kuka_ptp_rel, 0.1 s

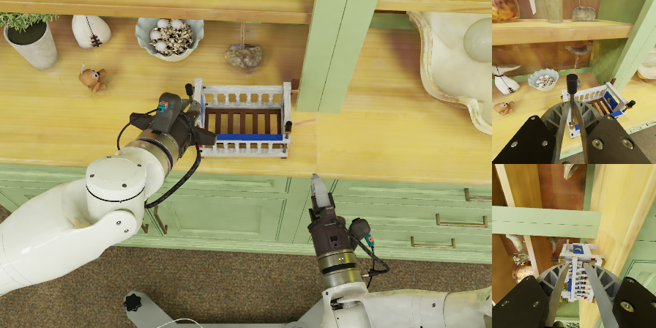R joints -26 -37 -46 -110 -160 -43 77, 463 -165 90, 98 18 -1, 0 -4 -100, 22. L joints 32 -38 -27 -122 -101 30 55, 552 74 245, 83 -24 -51, -28 -96 0, 5. Camera 85 -26 1048, 40 0 -92, 0 -100 0

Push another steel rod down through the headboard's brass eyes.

R: GRIP(22.3)
L: PTP_REL {A1 0.26, A2 0.06, A3 0.19, A4 0.03, A5 0.44, A6 -0.24, A7 -0.27}
L: GRIP(0.0)
